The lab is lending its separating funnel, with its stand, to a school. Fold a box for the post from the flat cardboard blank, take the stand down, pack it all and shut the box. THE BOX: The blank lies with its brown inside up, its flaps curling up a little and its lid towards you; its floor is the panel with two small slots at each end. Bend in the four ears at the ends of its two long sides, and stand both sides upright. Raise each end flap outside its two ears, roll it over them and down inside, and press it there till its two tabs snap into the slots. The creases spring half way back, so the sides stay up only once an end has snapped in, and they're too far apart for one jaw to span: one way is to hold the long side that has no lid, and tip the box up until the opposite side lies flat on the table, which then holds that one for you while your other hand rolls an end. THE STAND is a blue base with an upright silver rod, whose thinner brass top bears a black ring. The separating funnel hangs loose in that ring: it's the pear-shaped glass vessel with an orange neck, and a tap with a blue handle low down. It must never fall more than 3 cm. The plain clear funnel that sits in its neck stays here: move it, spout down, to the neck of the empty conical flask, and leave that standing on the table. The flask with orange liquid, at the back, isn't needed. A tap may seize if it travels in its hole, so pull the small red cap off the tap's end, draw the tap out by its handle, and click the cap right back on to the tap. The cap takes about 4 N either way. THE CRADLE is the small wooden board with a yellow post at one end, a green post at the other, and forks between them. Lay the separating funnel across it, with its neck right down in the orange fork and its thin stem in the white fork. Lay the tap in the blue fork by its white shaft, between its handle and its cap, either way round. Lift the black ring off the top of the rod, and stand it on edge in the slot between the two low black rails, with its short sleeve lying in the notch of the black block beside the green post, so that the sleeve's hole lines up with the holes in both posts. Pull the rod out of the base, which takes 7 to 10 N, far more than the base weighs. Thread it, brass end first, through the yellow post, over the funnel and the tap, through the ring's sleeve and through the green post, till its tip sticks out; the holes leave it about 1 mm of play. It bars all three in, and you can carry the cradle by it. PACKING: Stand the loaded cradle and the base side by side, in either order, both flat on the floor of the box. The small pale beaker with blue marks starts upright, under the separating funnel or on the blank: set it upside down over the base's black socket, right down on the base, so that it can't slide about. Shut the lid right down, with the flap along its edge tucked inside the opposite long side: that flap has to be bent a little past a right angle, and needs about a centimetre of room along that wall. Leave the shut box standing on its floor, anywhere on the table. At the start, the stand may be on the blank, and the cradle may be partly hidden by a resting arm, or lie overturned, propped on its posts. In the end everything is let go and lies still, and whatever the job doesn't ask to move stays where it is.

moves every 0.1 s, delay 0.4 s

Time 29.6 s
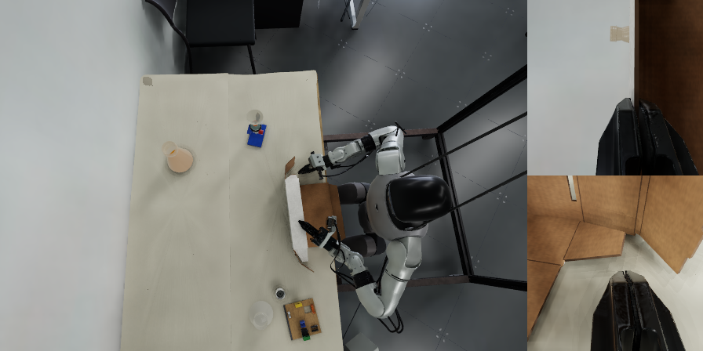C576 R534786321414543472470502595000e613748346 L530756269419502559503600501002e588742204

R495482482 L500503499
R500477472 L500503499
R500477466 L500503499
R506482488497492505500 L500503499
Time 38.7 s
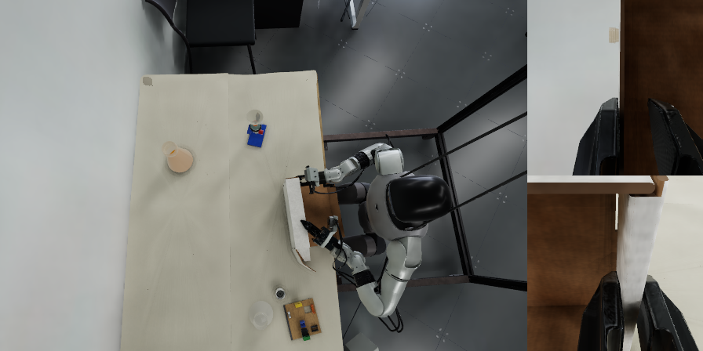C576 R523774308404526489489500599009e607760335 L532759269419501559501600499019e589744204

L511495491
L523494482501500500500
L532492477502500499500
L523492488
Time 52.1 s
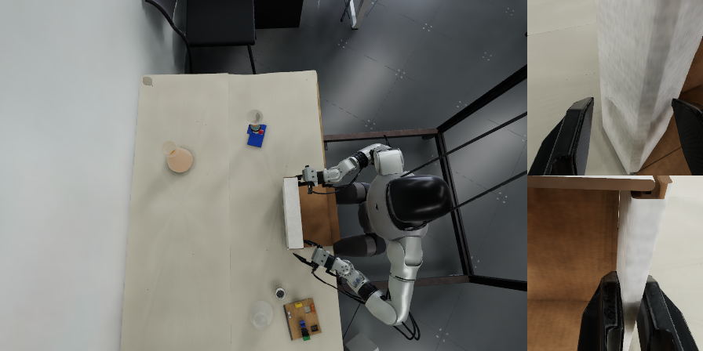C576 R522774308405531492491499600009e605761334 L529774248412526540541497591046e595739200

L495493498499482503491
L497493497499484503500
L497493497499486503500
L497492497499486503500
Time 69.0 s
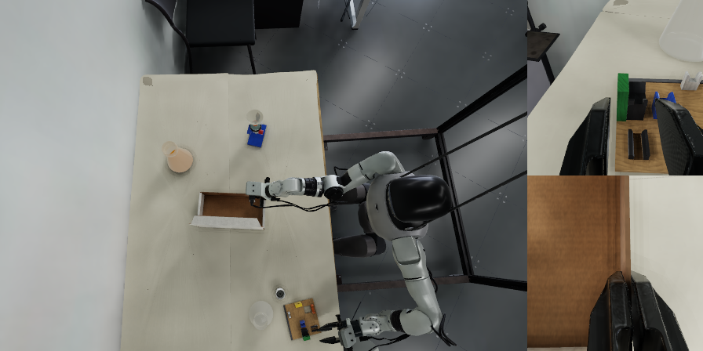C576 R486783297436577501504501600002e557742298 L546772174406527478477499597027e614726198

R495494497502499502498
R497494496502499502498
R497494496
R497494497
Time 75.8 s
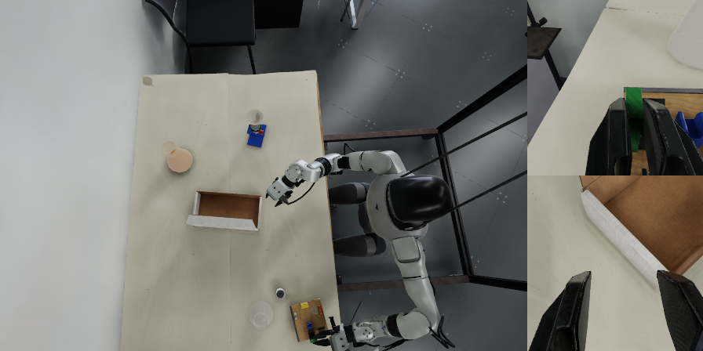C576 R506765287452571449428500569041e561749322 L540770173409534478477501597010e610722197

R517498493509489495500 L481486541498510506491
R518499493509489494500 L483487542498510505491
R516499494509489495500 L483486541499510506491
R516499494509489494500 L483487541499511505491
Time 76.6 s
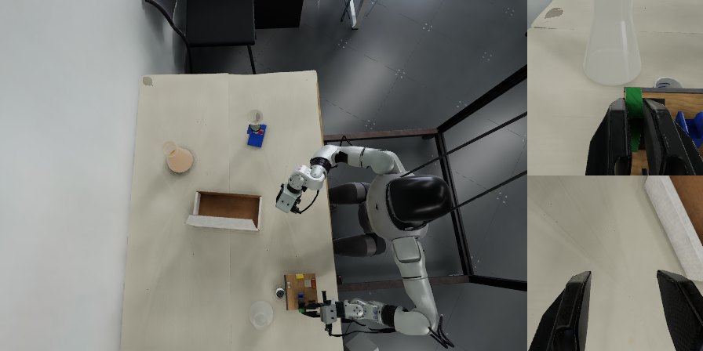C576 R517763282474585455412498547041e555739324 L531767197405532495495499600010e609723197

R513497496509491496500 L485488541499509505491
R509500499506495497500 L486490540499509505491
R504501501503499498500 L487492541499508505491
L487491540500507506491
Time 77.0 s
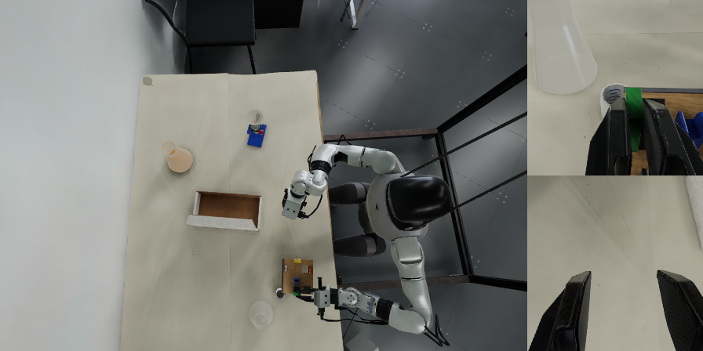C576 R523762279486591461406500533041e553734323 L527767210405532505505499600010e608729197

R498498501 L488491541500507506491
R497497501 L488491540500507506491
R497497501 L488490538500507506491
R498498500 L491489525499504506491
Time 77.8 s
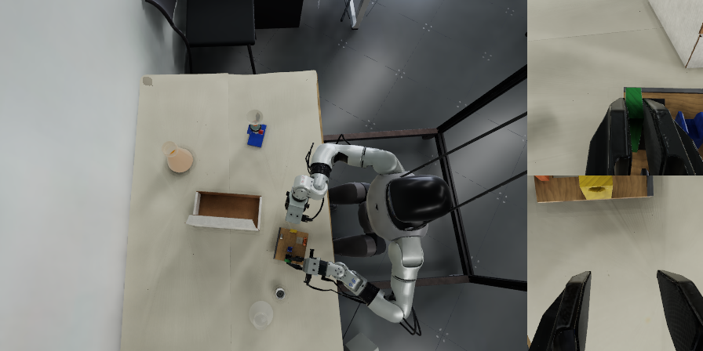C576 R526762279493594467404502526041e551730322 L520771236408532520521498598010e599743202

L491485513501502507491
L491483510501502507491
L491483508501501508491
L491482510502501508491
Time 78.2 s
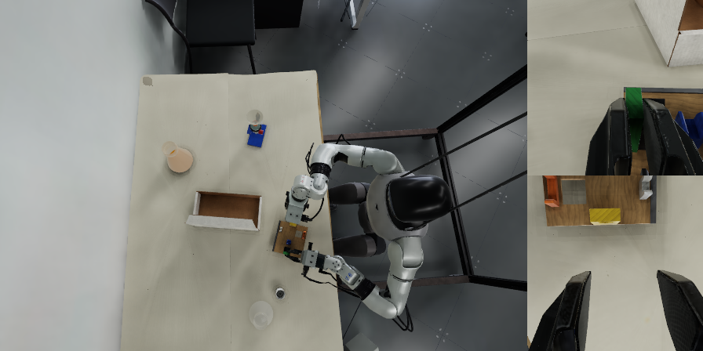C576 R526762279492594467404502527041e551730322 L519772242408533522523499597010e596746203

L491482511502501507491
L492482508501501507491
L493482506501501507491
L493482504502501507491
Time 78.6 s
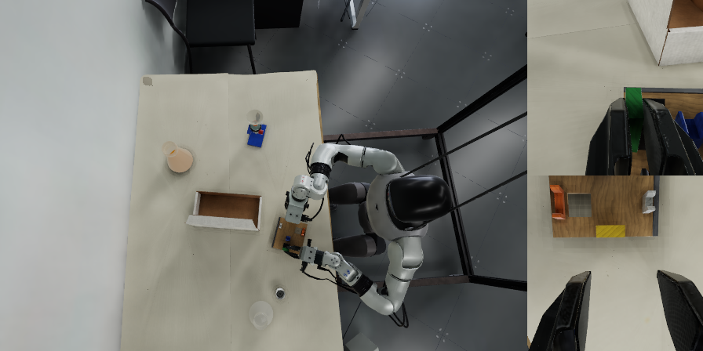C576 R525762279492594466404502527041e551730322 L518773246409534524525499597010e595749206

L493481503502500507491
L493480503502500507491
L493480503502500507491
L493480504503501508491
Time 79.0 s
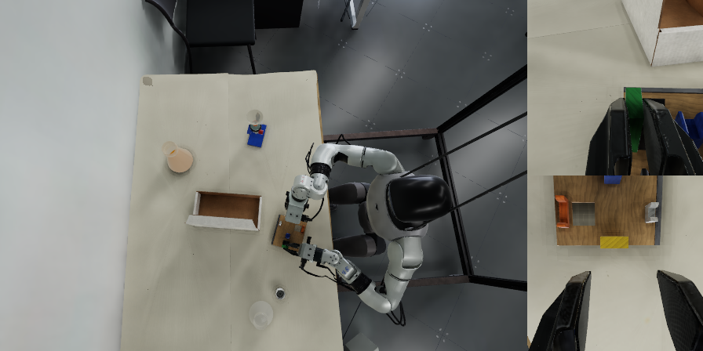C576 R526762279492594466404502527041e551730322 L518774248409534525526500596010e594750206

L495483503503500506491
L496488501501500504491
L498494501
hold
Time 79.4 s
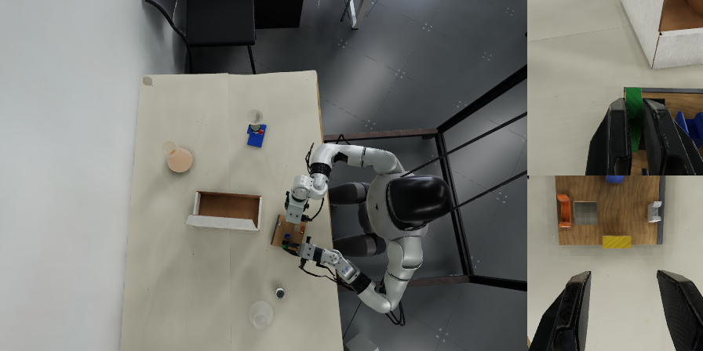C576 R526762279492594466404502527041e551730322 L517772248409533525526500596010e593750207

hold
hold
R498509496501500500500
R497516494502500500500
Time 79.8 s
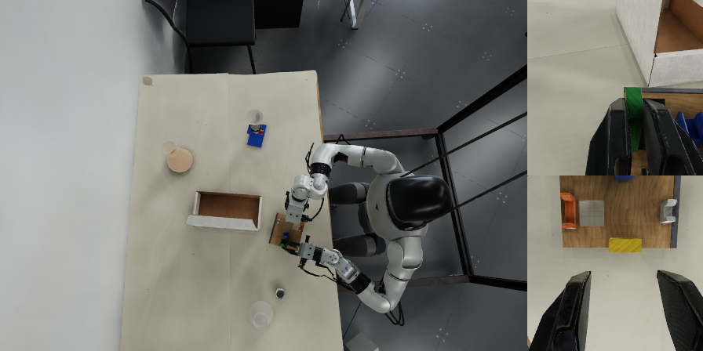C576 R526762279492594466404502527041e551730322 L516769249407528526527500596010e593749207

R496520493503500500500
R496514498503501501500
R498512499503501500500
R498512499503500500500e499499498
R499513498e499499498
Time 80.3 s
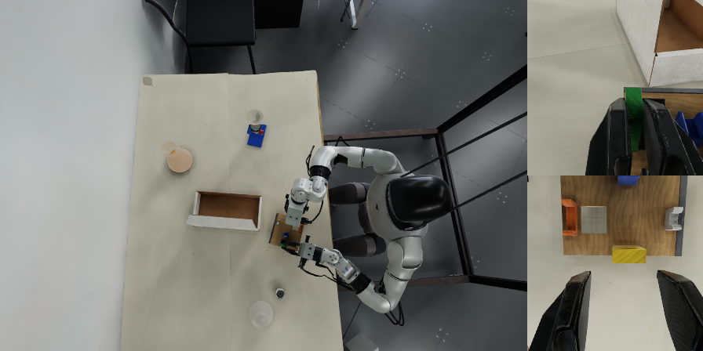C576 R525765276493594467403502526041e551732320 L516769248407528525526500596010e593749207

R502512498
R501510498502500499500
R501511497
R501512497
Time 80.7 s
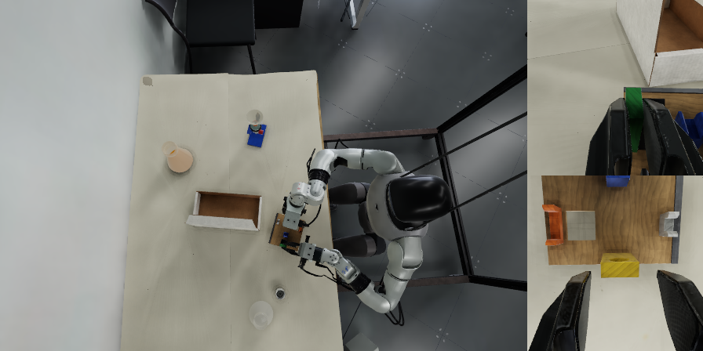C576 R524768275491595469404500527041e551733318 L516769248407528525526500596010e593749207

R501509499
R501505500
R501503501
R501503501
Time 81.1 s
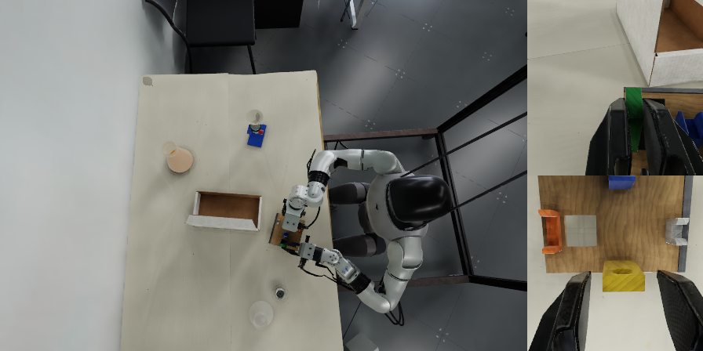C576 R523771274492595471404500527041e551734317 L516769248407528525526500596010e593749207

R501503501
R501503501501499500469
R501502501501499500469
R501502501501500500480
R501501501501500500487
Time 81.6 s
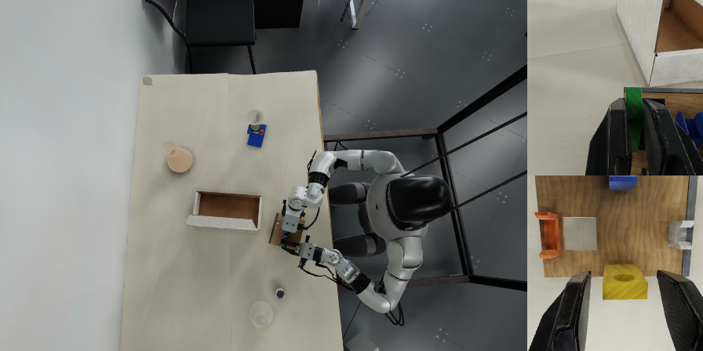C576 R523772274492595471404500527041e551734316 L516769248407528525526500596010e593749207

R500501501501500500487
R500501501501500500487
hold
hold
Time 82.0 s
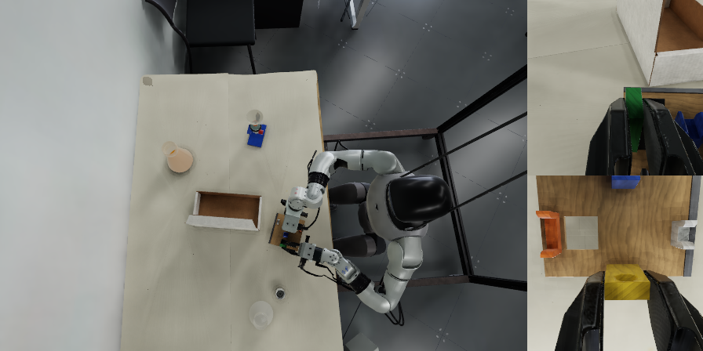C576 R524773274492595471404500527024e551735316 L516769248407528525526500596010e593749207

hold
hold
L500499499500500501517
L500499499501500501517
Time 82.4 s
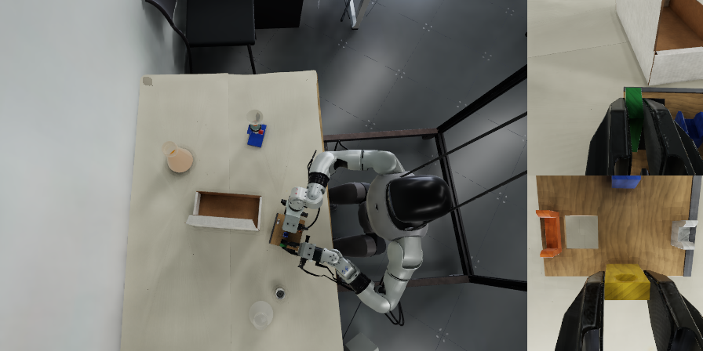C576 R524773274492596472404500527024e551735316 L516769249408529526527500596010e593749207

L500500500500500500514
R500498499 L501504500
R500498499 L502505500
L501503501
R500498499 L501502500
L510492497
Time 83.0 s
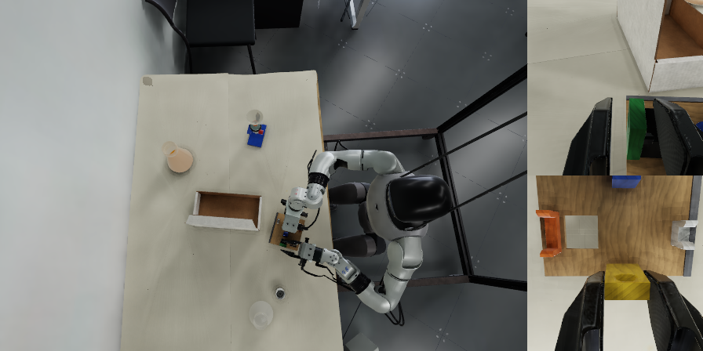C576 R524773274492596473404500527024e551735316 L516768248407526525526499597025e593749207

L519483493
L523477484502503503525
L522476478504505506525
L513480481504504506513
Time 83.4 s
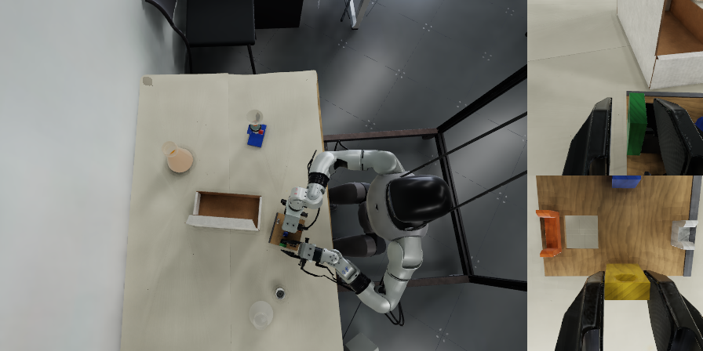C576 R524773274492596472404500527024e551734316 L516768248407527525526500596025e594748206

R496502514500495500490 L509478483504505508500
R493503529500489500490 L510480481505505507500
R492504534499486499490 L511483475503504507500
R494504531498483498490e506489531 L510480474504504508500
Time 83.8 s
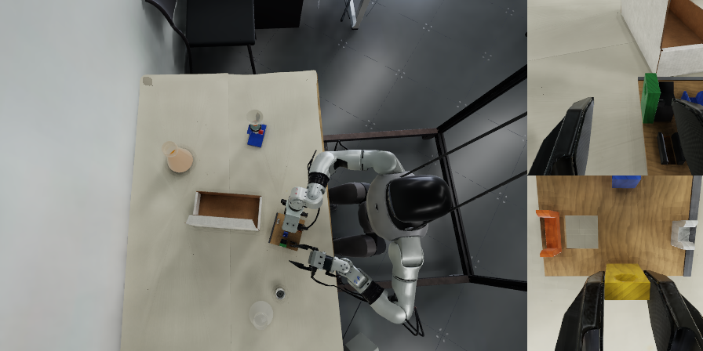C576 R524773274492596472404500527024e552734317 L524764241408527527529501596049e601740200

R493504532498483498490e507487528 L510480473504505509500
R493505534499485498490 L510481472503504508500
R495506531498484499490 L504484481503502507500
R494507535499484498490 L499488490502500505500
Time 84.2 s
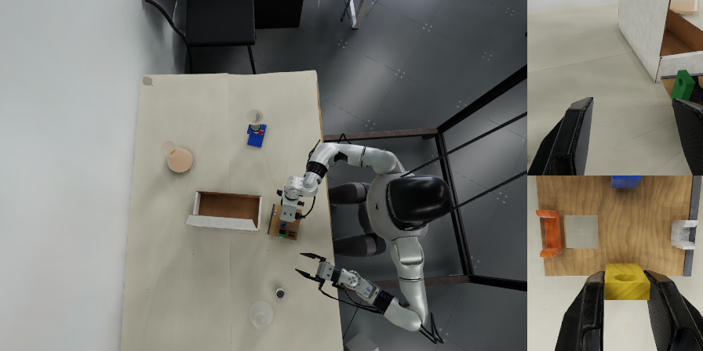C576 R521774285494596472401499517024e553733325 L529759234408520534535500594049e608731198

R493506535499485498490 L497494495
R492505534499485498490 L498499496
R493505534500486499490e500492503 L498500496
R494505532500488499490e498492500 L499500496
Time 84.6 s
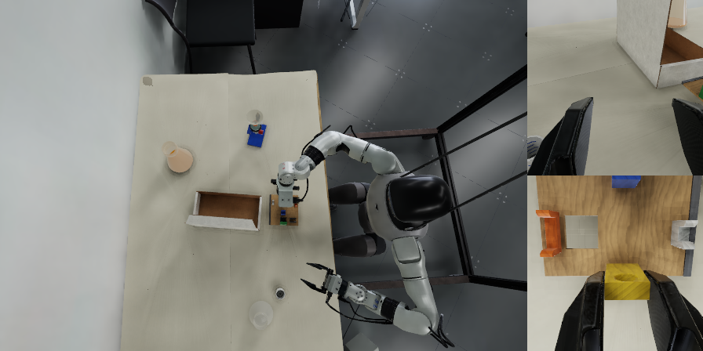C576 R518775295499596471400500502024e555730333 L533755228409514540540500592049e610724197

R496504526499490499490 L499500496
R499504515499494499490 L500500497
R499506511499496499490
R499508508
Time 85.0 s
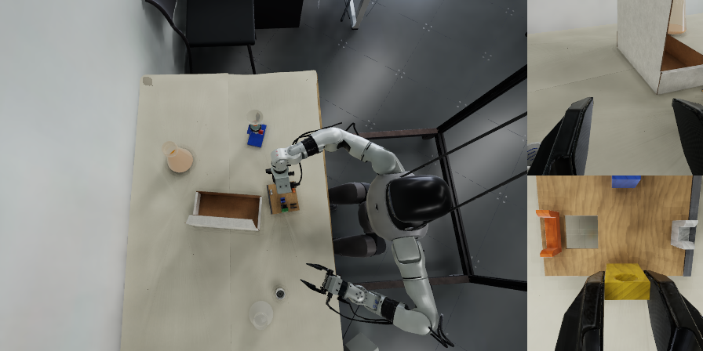C576 R514777309506596472402501482024e556728335 L532754227409511540540500592049e610724197

R498509509500498499490
R498508509
R499507508501497500490
R500506508
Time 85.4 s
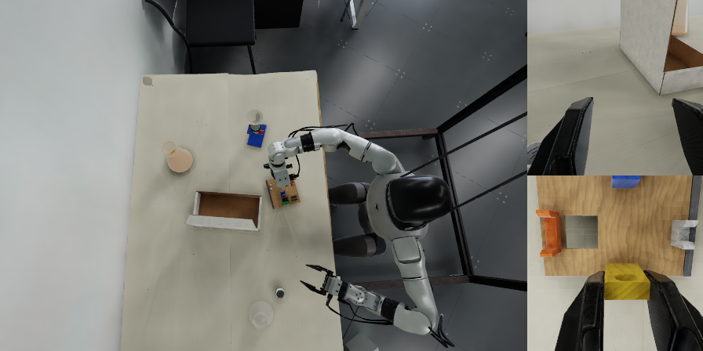C576 R514778314509595471403502474024e555728334 L532754226409511539539500592049e610724197

R500507506
R500508504
R500507503
R500503503
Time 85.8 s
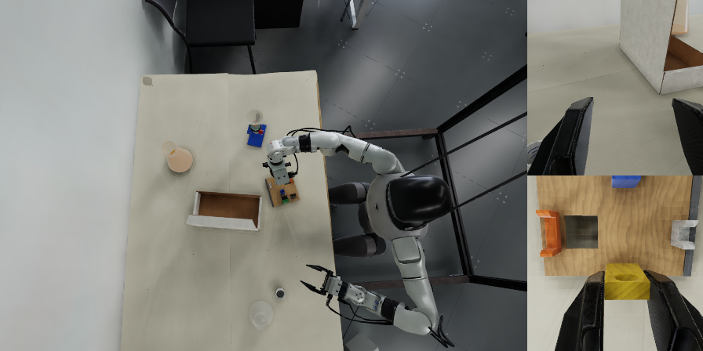C576 R513781316510595471404502472024e554729331 L532754226409511539539500592049e610724197

R500502503
R501502503
R501502503
R501501503
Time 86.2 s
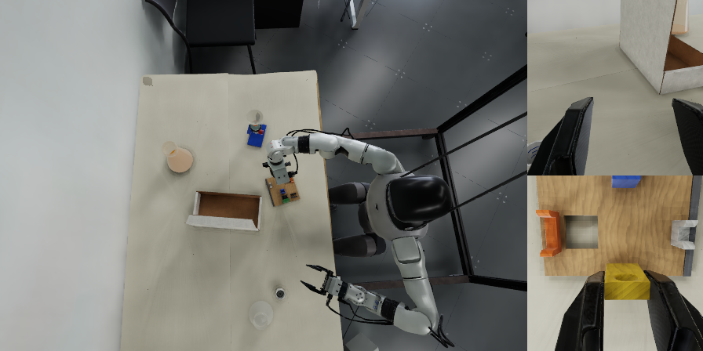C576 R513783317511595471404502471024e553730329 L532754226409511539539500592049e610724197

R501501503
R501501502
R501501502
hold
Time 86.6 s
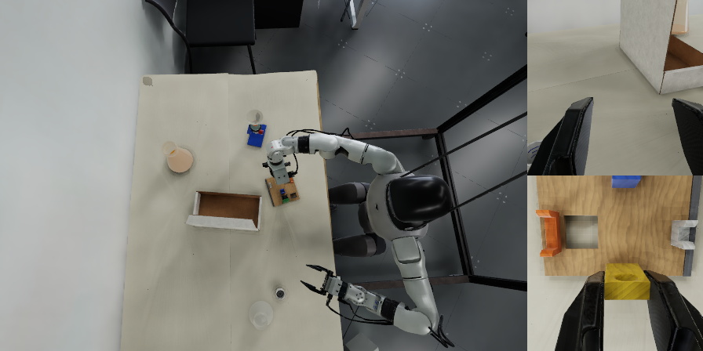C576 R513783317510595472404502471024e553730329 L532754226409511539539500592049e610724197

hold
hold
hold
R501501500500500499517
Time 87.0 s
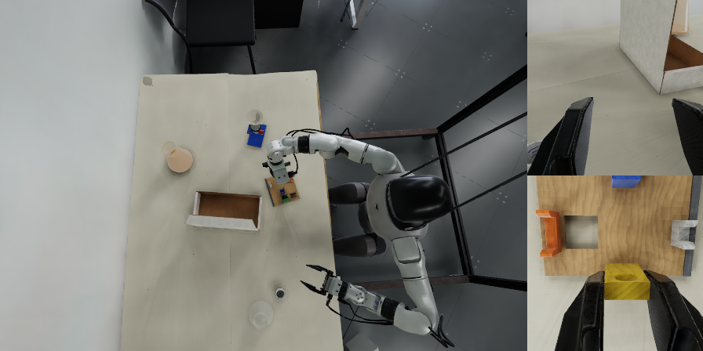C576 R513783317510595472405502470024e553729329 L532754226409511539539500592049e610724197

R501501500500500499517
R500500499500500500512
R499499498
R499499498
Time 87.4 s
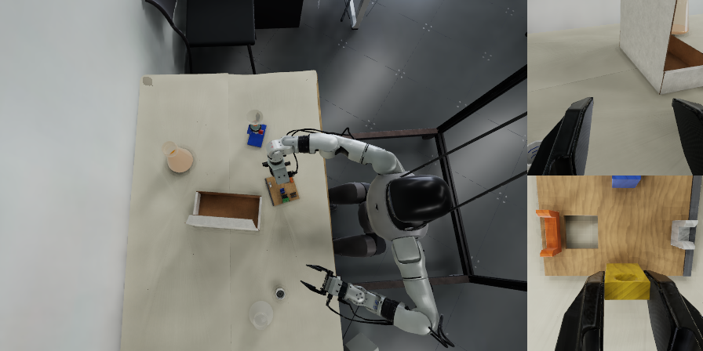C576 R513783317510595472404502471025e553729329 L532754226409511539539500592049e610724197

hold
hold
R499482501499502500500
R498465502497504500500
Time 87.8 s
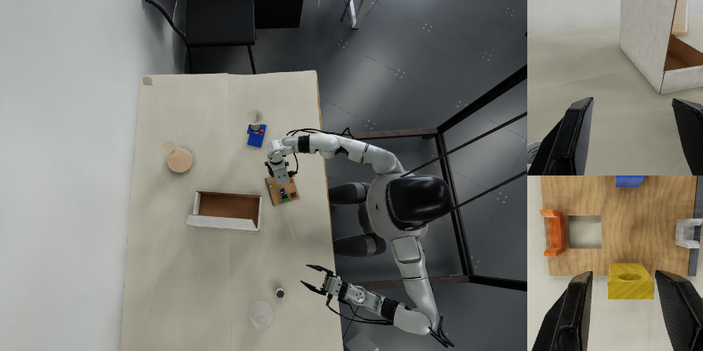C576 R513783317511595472404503471039e553730329 L532754226409511539539500592049e610724197

R498465503494509501500
R498477501492511501500
R498488504491515501500
R497493506490517501500
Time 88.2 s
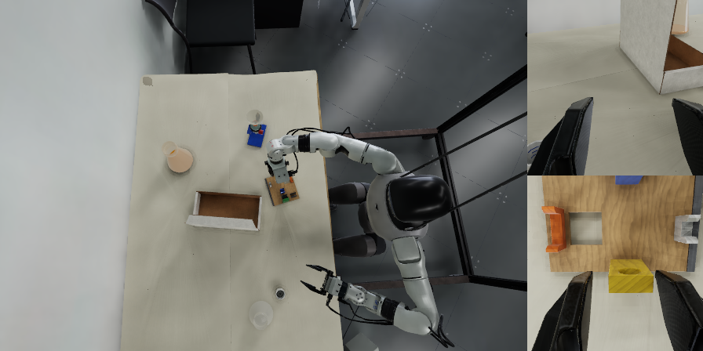C576 R513782318511596473404503472039e554729330 L532754226409511539539500592049e610724197

R496494508489520502484
R495494508488520502484
R495493509488521502490
R494493509487521503500e512495514
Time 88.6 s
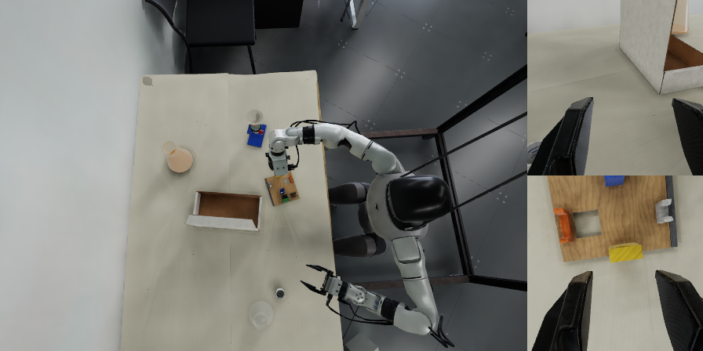C576 R513773321505593465401501487039e557726337 L532754226409511539539500592049e610724197

R495493510488521503500e513494514
R497495509488520502500
R497497508488520502500
R495494510489521503500
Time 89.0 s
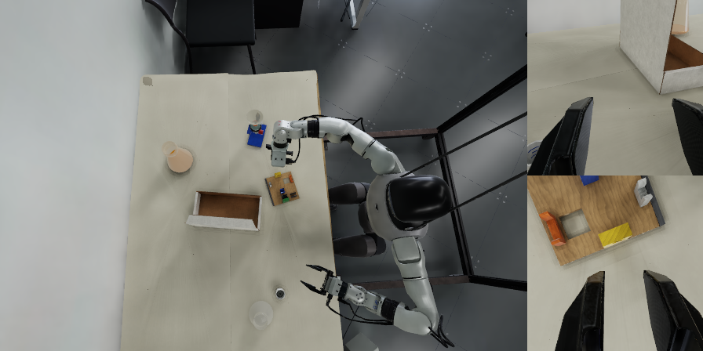C576 R512773325496589455400499509024e560726342 L532754226409511539539500592049e610724197

R494492511489521505500
R494492511490520506500
R494491510490520508500
R493490510491520509500
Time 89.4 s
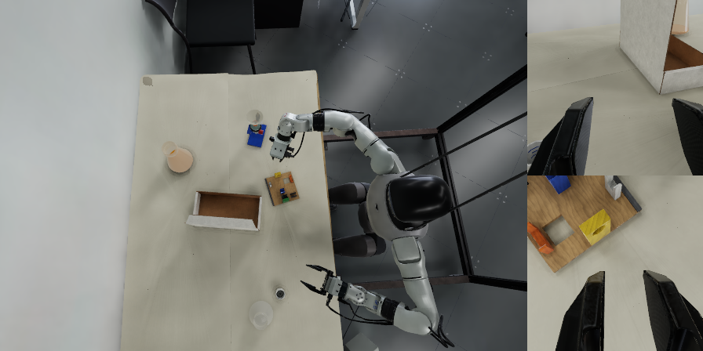C576 R511772330479582447407499536023e566725347 L532754226409511539539500592049e610724197

R493489511491521509500
R492489510491521510500
R492488511492521510500
R492488511492520511500
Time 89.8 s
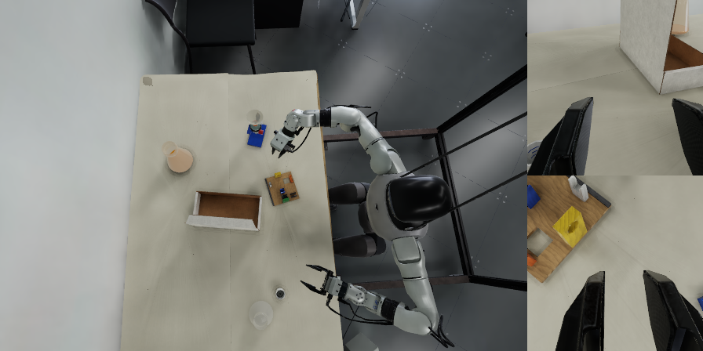C576 R510772335461575447419499558023e572724351 L532754226409511539539500592049e610724197

R491487512492520512500
R492487512492520512500
R491486513494520512500
R492486513494520512500
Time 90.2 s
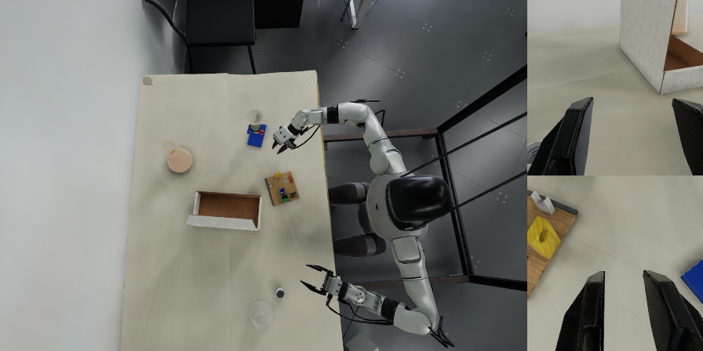C576 R509771340442567454436498577023e578723355 L532754226409511539539500592049e610724197

R492487514495521512500
R493487514496521512500
R493487514498520513500
R494488515499520513500e509509502
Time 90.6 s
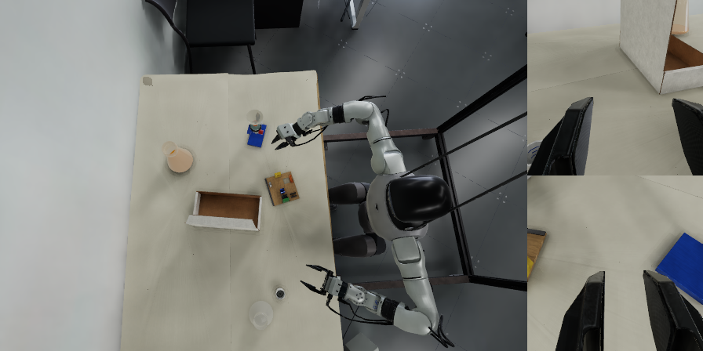C576 R508770344426557466457498590023e583722356 L532754226409511539539500592049e610724197

R494488516500520513500
R494488515501520513500
R493486516503520513500
R496489516503520512500
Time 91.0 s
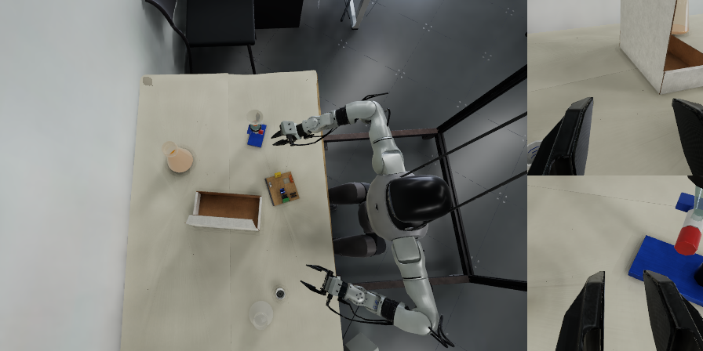C576 R507769349414548482478498597023e586722357 L532754226409511539539500592049e610724197

R497490517503520512500
R497489515503519513500
R498492510503512509500
R499493511504512507500
